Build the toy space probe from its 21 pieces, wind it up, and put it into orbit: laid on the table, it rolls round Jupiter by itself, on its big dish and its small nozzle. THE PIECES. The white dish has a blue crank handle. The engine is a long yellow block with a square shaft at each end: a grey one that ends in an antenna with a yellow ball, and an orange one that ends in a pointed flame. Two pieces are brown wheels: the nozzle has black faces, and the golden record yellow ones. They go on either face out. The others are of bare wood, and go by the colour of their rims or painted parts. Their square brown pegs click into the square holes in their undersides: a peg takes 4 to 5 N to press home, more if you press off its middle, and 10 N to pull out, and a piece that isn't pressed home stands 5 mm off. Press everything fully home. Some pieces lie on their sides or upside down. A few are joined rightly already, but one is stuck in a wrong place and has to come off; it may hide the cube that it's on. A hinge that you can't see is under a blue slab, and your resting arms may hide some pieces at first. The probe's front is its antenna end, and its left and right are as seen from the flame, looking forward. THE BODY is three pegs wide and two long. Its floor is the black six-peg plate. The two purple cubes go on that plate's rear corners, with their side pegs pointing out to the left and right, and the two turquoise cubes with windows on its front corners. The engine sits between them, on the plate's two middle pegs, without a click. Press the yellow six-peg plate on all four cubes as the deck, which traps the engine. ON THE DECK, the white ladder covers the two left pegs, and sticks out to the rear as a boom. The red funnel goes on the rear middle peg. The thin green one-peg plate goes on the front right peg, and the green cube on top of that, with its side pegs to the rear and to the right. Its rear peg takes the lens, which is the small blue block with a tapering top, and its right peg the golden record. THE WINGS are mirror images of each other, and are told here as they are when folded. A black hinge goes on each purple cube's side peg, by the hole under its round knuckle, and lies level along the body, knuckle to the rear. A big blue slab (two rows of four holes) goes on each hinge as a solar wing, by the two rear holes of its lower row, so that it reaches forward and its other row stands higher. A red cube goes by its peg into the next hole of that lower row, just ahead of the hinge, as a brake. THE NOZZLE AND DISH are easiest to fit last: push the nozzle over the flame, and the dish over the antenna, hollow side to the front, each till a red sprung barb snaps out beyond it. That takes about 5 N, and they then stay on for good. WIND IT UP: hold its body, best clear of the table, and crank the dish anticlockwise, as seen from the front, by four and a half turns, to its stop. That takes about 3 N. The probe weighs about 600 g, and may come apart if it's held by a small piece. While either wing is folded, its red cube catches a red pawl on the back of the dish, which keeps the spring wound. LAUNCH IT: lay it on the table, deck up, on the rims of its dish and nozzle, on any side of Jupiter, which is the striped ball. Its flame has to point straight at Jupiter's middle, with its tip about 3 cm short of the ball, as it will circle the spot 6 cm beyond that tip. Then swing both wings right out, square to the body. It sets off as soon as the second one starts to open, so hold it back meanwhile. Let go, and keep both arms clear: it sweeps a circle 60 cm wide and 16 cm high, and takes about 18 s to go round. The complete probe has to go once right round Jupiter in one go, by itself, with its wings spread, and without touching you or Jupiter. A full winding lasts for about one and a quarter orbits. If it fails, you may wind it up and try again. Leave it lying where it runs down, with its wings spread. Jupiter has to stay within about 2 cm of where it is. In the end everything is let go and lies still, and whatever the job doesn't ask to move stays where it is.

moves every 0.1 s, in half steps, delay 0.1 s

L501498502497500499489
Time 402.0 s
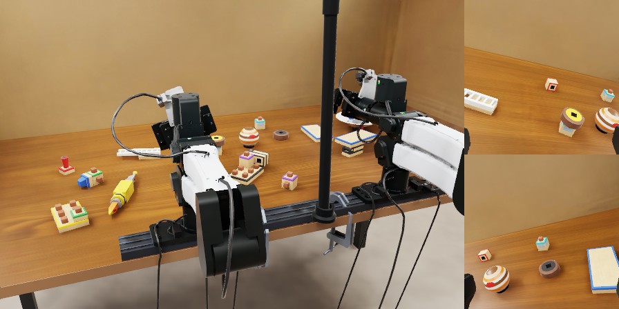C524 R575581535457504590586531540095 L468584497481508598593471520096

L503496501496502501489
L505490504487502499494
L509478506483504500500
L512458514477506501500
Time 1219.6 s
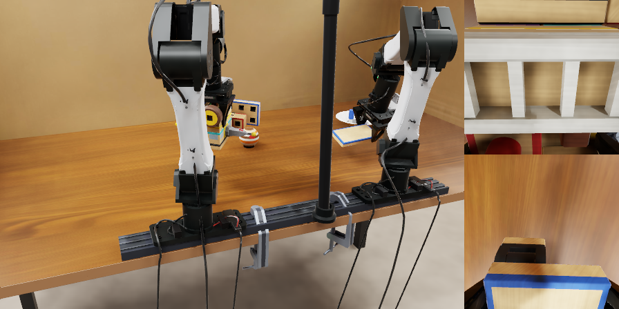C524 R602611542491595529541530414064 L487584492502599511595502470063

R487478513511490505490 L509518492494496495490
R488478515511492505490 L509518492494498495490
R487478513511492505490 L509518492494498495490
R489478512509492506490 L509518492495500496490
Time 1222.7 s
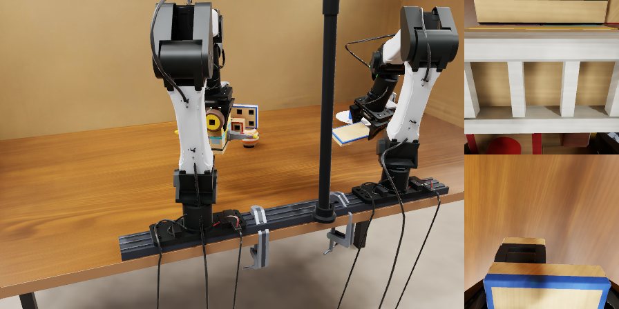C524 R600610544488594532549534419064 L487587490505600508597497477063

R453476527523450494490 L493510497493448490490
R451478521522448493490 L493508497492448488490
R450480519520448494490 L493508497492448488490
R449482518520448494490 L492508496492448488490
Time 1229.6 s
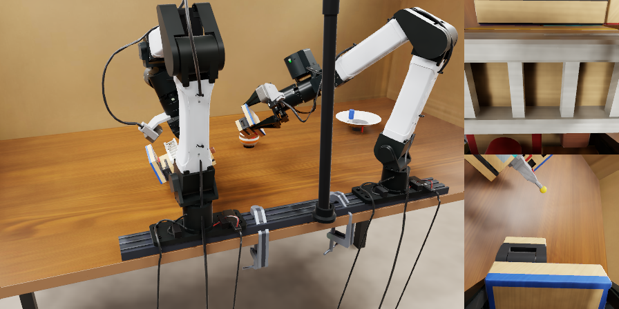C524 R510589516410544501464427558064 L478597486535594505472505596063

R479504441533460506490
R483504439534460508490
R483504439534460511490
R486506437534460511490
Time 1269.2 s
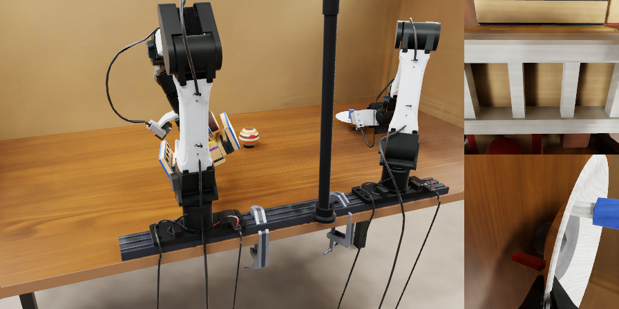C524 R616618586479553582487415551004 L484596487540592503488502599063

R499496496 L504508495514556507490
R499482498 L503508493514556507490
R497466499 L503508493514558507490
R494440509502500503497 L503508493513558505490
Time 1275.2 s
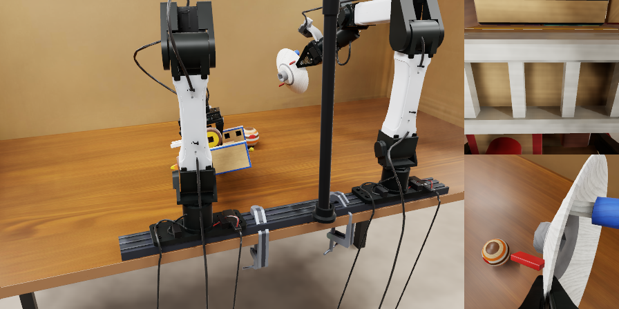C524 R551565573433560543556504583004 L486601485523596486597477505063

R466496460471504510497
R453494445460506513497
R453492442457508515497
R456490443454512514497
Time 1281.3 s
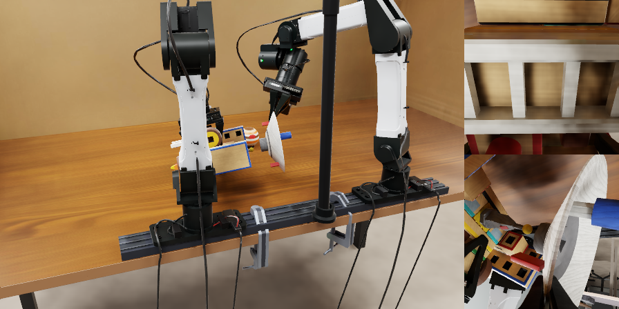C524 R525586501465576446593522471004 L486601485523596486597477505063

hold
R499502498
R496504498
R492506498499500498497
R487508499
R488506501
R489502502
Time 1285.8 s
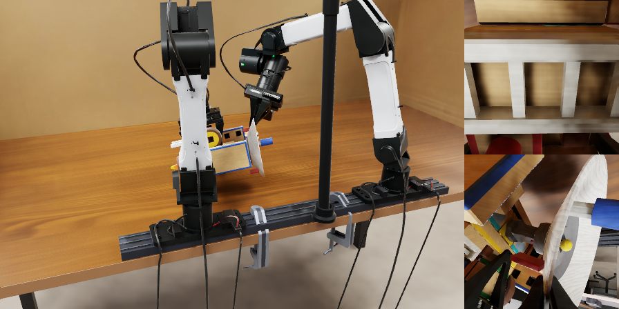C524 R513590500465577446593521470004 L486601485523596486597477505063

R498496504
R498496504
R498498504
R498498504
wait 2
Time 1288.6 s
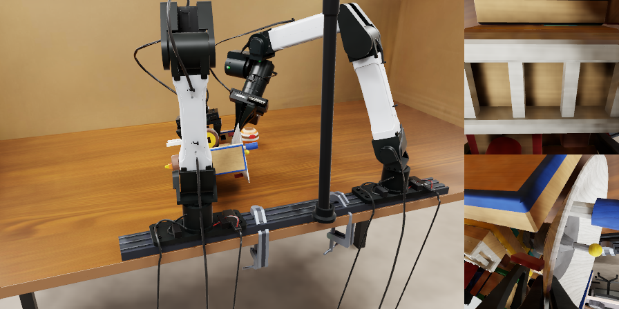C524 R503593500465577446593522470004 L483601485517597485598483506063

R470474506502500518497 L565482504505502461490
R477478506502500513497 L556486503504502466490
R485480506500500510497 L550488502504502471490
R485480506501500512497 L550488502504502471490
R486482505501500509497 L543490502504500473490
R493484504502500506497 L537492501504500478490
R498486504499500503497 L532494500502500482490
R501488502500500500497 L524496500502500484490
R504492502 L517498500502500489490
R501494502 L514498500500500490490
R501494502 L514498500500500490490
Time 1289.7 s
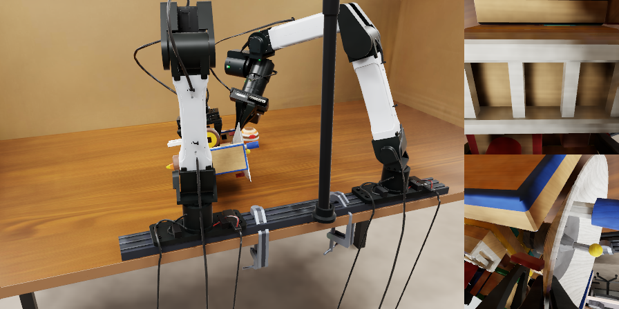C524 R504593500466577446593521471004 L484601485519597485598482506063

R501494502 L514498500502500492490
R501494502 L514498500502500492490
R501494502 L514498500500500490490
R501494502 L514498500500500490490
R501494502 L514498500502500492490
R500494500 L514498500502500492490
R500494500 L514498500500500490490
R499494498 L514498500502500492490
R499494498 L514498500502502492490
R499494498 L514498500500500490490
R500494500 L514498500500500490490
R500494500 L514498500502500492490
R499494498498500501514 L514498500502500492490
R500494500498500501507 L514498500502500492490
R500494500 L514498500502500492490
L511498498501502494490
R502500503 L506498498
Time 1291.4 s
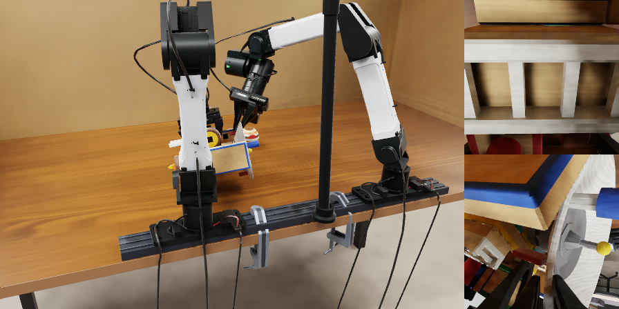C524 R503592499465576445593522470011 L485601485521597486598480506063

R502500503 L506500498
R502500503 L506500498
R502500503 L506500498
R502500503 L506500498
R502500503 L506500498
R502500503 L503500498
R502500503 L503500498
R502500503 L503500498
R501500504 L503500498
R501500504 L503500498
R501500504 L503500498
R502502503
R502502503
R502502503
R502502503
hold
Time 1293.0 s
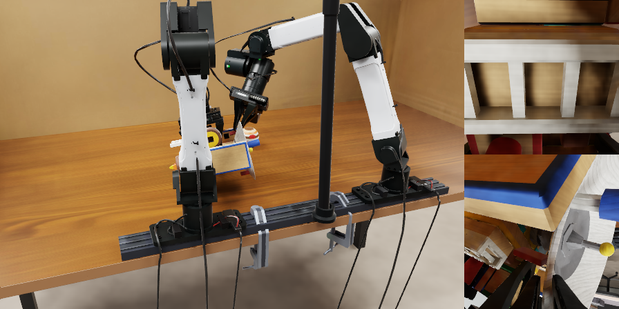C524 R503592499465576445593522470011 L485601485522597486598479506063

R502502503
hold
R502502503
R502502503
R501502504
R501502504
R502500506
R503496508
R506488513
R509480520
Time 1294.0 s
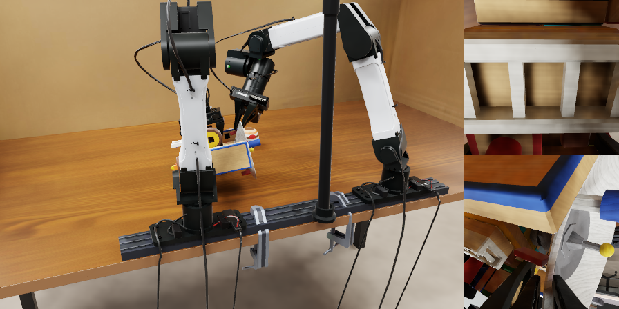C524 R504591499466576445593521471011 L486601485523596486597477505063

R512472528
R514468531 L494502499
R514470527 L494502499
R511476524 L494502499
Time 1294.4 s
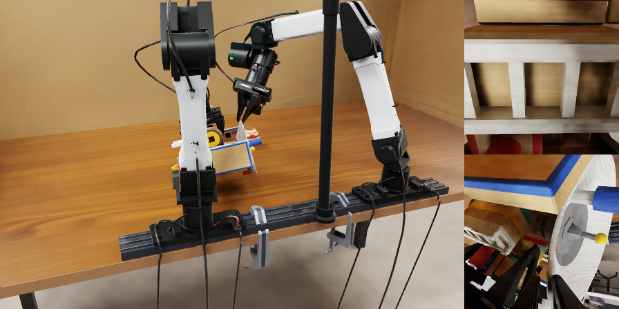C524 R505587502465576446593521470011 L486600485524596486597477505063

R510490515 L496500501
R507500510 L496500501
R506508505 L496500501
R503510505 L496500501
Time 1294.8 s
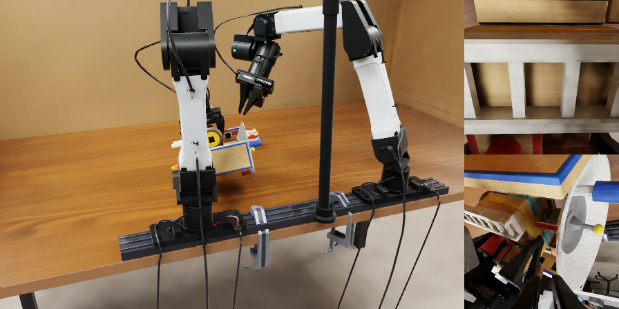C524 R507582505463576447593524471011 L486601485523596486597477504063

R504512502 L496500501
R504512502
R504514502498500494500
R504514502
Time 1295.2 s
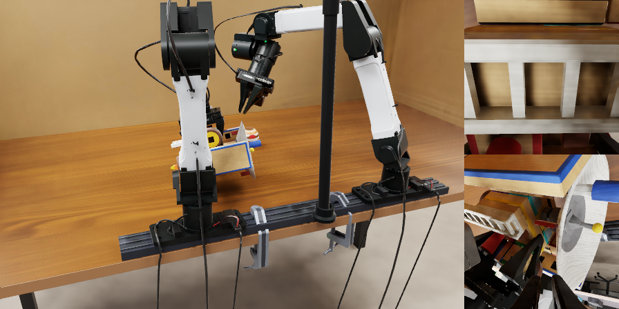C524 R507581505463576447593525471011 L486601485523596486597478504063

R504514502498500494500
R504514502498500494500
R503514501498500494500
R501514502
R501512502
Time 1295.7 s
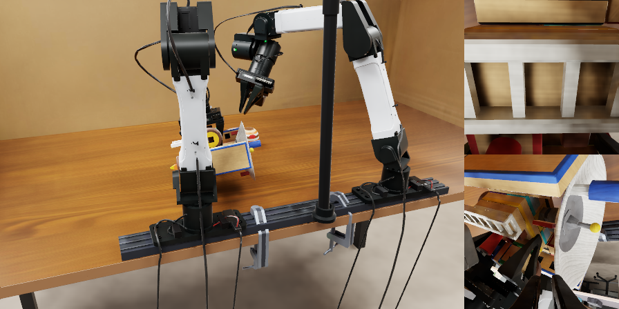C524 R507582505464577447593524471011 L486601485522596486597478504063

R501510502
R500510500
R500510500
R500510500
R501510502
R501510502
R500508500
R500508500
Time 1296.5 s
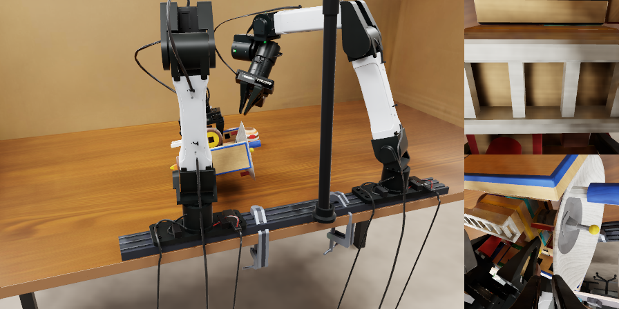C524 R507582506464577447593523471011 L486601485522596486597478505063

R500506500
R500506500
R500506500
R500506500
R500508500
R500506500
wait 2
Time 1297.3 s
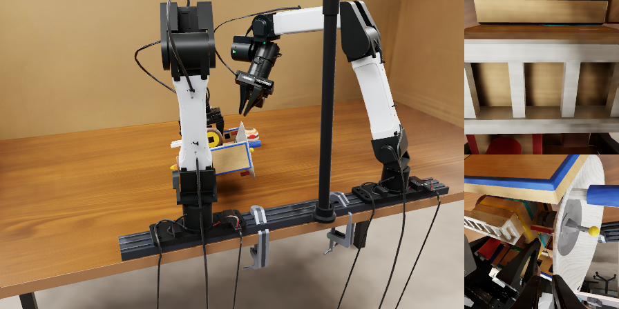C524 R507583506465577447593522471011 L486601485522596486597478505063

hold
R502496499501500502509 L495502503502498499490
R503490498502500503509 L491502504501494497490
R509472496505498511505 L479506505502488496490
R512454492511496519500 L466510506502484496490
R521430488519494531500 L455512512503478493490
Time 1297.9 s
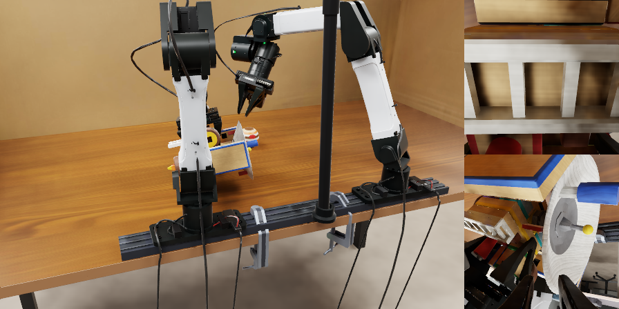C524 R507582506465577447593523472019 L483601485523596487597478509063

R528410481523492538500 L449514513503474491490
R531406479526490542500 L457508522504476488490
R530414480528488544500 L470500530505480487490
R530428480526488542500 L496488541505490487490
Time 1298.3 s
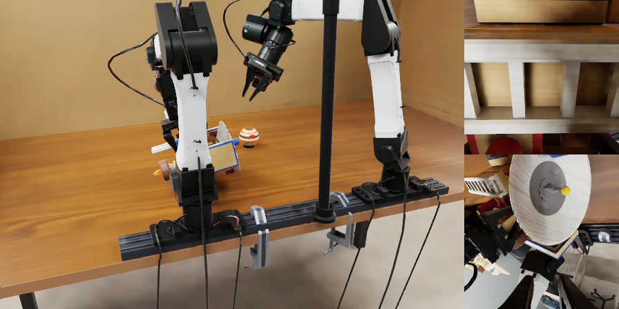C524 R510571504454576454589540478019 L475602486527596489594477524063

R527436479525486541500 L514480546504496488490
R524444479527484540500 L534476540502502489490
R523450480528482541500 L547478531499508491490
R521458481527480540500 L547484519499508491490
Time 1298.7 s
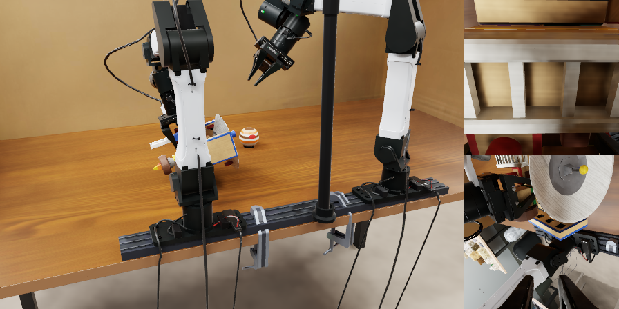C524 R513560503439571465578563493019 L475600492530595491593473527063

R521464481529480539500 L536490514500506493490
R516470482531478539500 L521494510
R515472483531478539500 L514496507
R514476485532478536500 L512496507
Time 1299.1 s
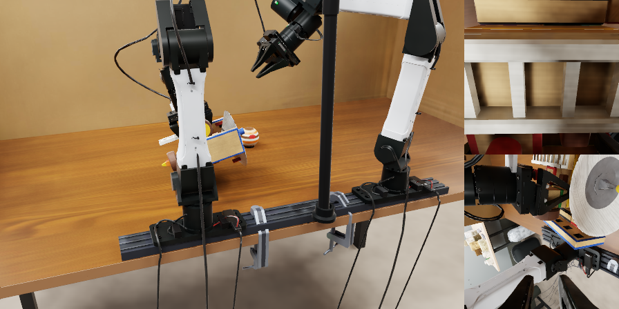C524 R514555503429564471563576511019 L479599493531594489593472524063

R514482485532478536500 L512496507
R512486485534478535500 L512496507
R512488485535478534500 L512496507
R512492485537478533500 L512496507
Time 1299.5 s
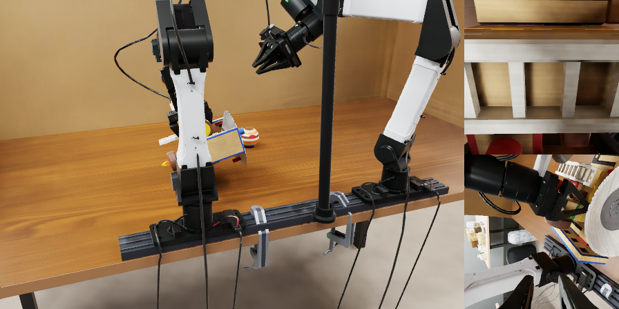C524 R515553503420555475547583531019 L479599493531594489593472524063

R513496487537478533500 L509498506
R511500488539478532500 L507498503
R511502488537480530500 L504500502
R511506488539480529500 L504500502
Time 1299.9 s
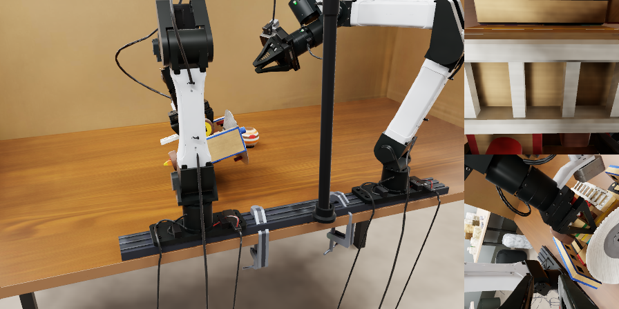C524 R515552504414546479530580551019 L480598494532594489593471524063

R511510488539480529500 L504500502
R511514488541480528500 L504500502
R511518488542480527500 L504500502
R511522488542480527500 L504500502
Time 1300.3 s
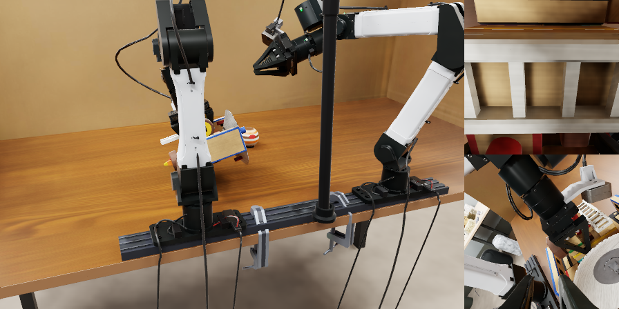C524 R514554504409538481516572567019 L480598494532594489593471524063

R509526489544480526500
R511534488545480523500
R511540488545480523500
R510550490546480522500
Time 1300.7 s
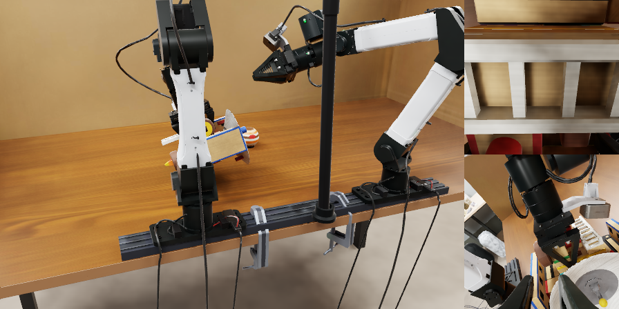C524 R514558506406529482501554584019 L481598494533594489592470524063

R509562492546482522500
R507578493540482516500
R505596494533482509500
R507584493524486503500
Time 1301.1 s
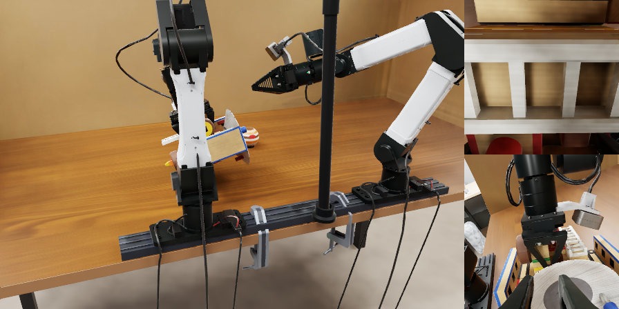C524 R514565507404522483490532594019 L481598494533594489592470524063

R508580490517486500500
R508572490514488500500
R508574490511488498500
R509560489509490499500
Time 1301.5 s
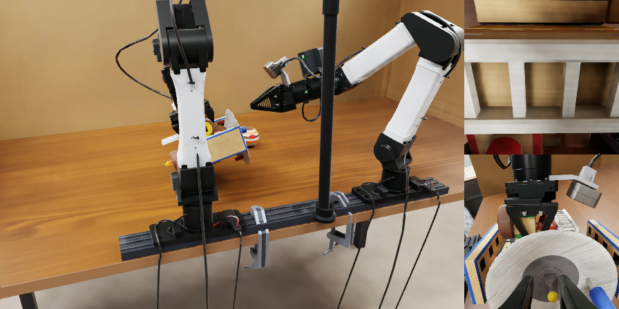C524 R513579508405524480485521597019 L481598494533594489592470524063

R511548488506490501500
R513542487503492501500
R512540485499492498500
R512534485499492498500
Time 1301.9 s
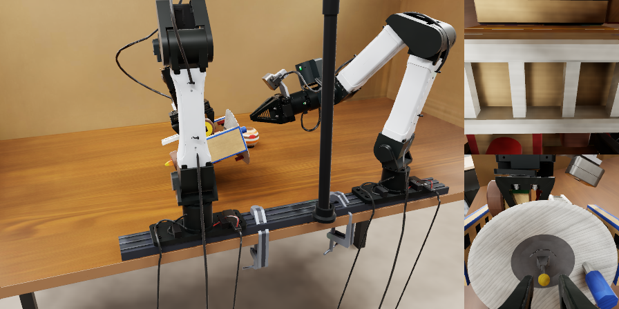C524 R513586508405525479484518597019 L481598494533594489592470524063

R512528485499492498500
R512526485499494498500
R512518485500494500500
R512520485
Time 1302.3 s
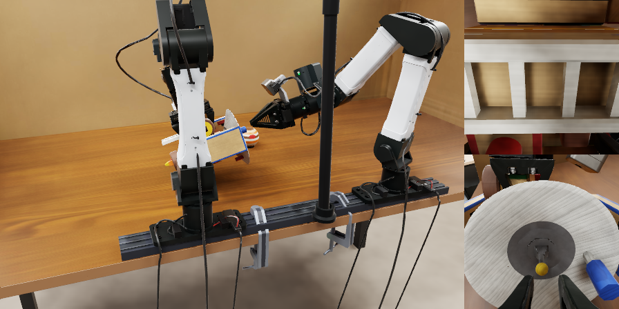C524 R513590508406527478483518597019 L481598494533594489592470524063

R510522486
R512522485496494498500
R512518485496494498500
R512510485497494499500
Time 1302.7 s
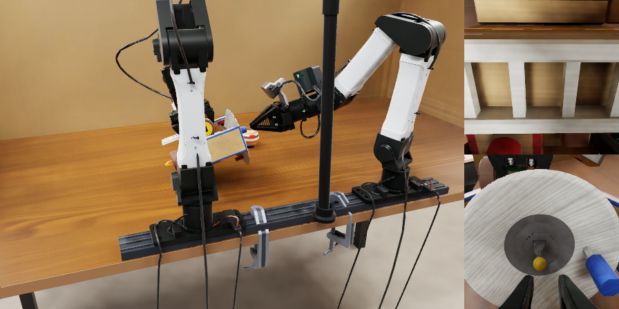C524 R513592508406527478482517597019 L481598494533594489592470524063

R512508485
R512508485496496501500
R512508485496496501500
R512508485496496501500
R512508485496496501500
R512508485496496501500
R512508485494496499500
R510508486494496499500
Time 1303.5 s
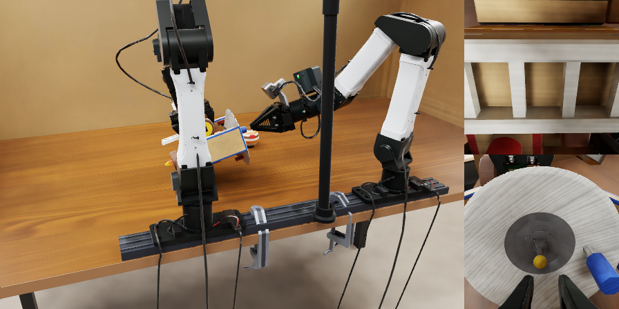C524 R514593508406528478482517597019 L481598494533594489592470524063

R508504487
R507504488
R507504488
R507504488
R508504490
R507504488
R506502491
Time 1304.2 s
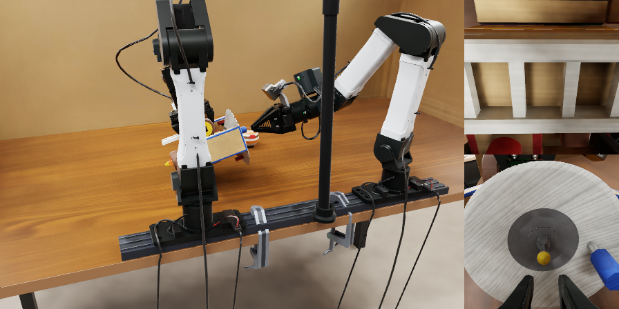C524 R514593508407528477481518597019 L481598494533594489592470524063

R504502492
R504500492
R504500492
R504500492
R504500492
R504500492
R504500495
R502498496
R502496499
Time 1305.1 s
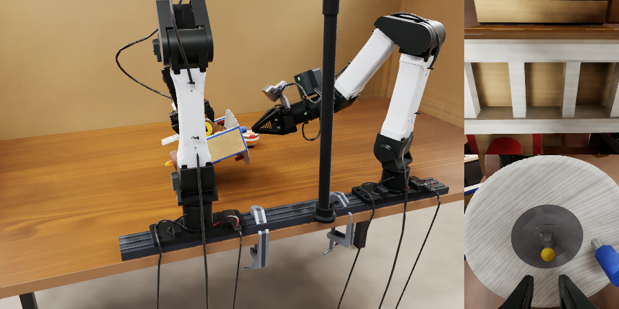C524 R514594507407528476481519596019 L481598494533594489592470524063

R502496499
hold
hold
hold
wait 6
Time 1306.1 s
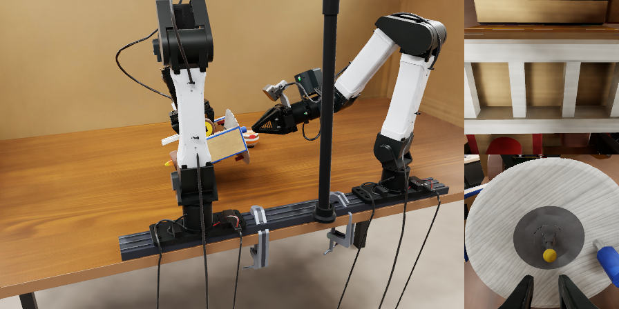C524 R515593506407527476480519596019 L481598494533594489592470524063

hold
R496502501
R493504500500498500500
R488508501500496500500
R484510501500494500500
R482510502500494500500
R478504503501494502500
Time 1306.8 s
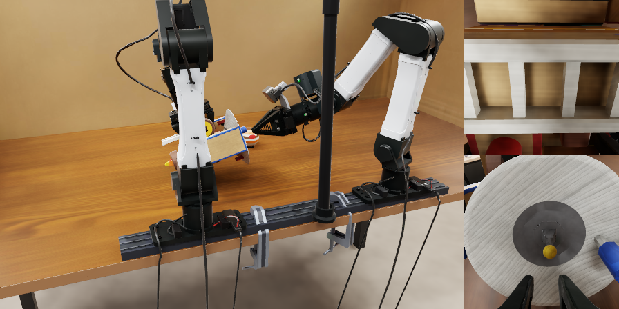C524 R515595506407528475480520596019 L481598494533594489592470524063

R476496504503494505500
R477494506503494505500
R482494505503496505500
R483492504505496504500
